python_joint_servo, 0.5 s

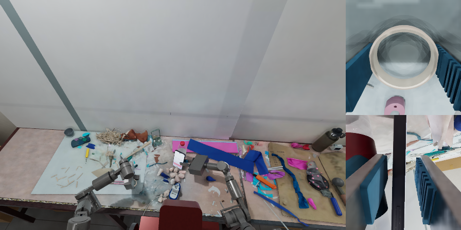R joints 141 -103 76 43 60 -59 -53, 527 -16 80, 29 86 -42, -88 41 23, 23. L joints -121 -66 145 -104 -38 101 23, 383 313 22, 1 0 -100, -99 -17 -1, 49. Camera -57 12 1205, 67 5 -74, 7 -100 0
right.servo_j([2.460, -1.792, 1.321, 0.748, 1.055, -1.025, -0.917])
right.gripper.move(0.023)
left.servo_j([-2.106, -1.153, 2.528, -1.817, -0.671, 1.771, 0.403])
left.gripper.move(0.049)

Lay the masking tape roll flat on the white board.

right.servo_j([2.472, -1.790, 1.286, 0.719, 1.084, -0.992, -0.923])
right.gripper.move(0.003)
left.servo_j([-2.106, -1.153, 2.528, -1.816, -0.671, 1.770, 0.404])
left.gripper.move(0.066)
